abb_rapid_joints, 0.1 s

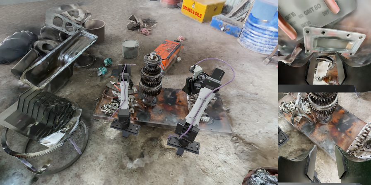R joints -18 55 84 -82 -55 -47, 182 -137 446, 58 68 -46, 76 -65 0, 41. L joints 20 145 109 -48 -2 -23, 442 359 39, 9 7 -99, 68 -74 1, 44. Camera -552 -68 1095, 67 21 -72, 31 -95 1
T_ROB_R: MoveAbsJ [-17.6,54.8,83.5,-81.5,-55.2,-47.3], vmax, fine, tool0;
T_ROB_R: g_MoveTo 40.7;
T_ROB_L: MoveAbsJ [19.5,144.9,109.3,-47.7,-2.2,-22.9], vmax, fine, tool0;
T_ROB_L: g_MoveTo 43.6;

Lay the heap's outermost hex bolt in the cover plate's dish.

T_ROB_R: g_MoveTo 41.7;
T_ROB_L: MoveAbsJ [19.6,145.4,111.7,-48.6,-3.5,-23.6], vmax, fine, tool0;
T_ROB_L: g_MoveTo 29.8;
